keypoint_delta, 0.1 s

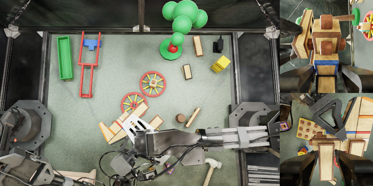R 14 635 -38, -6 100 2, -71 -6 71, 31. L -34 674 -34, 25 0 97, -8 100 2, 31. Camera 861, 0 99 15, 100 0 0

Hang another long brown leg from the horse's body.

R500503500477499522521503478 L500500500502470499498531501
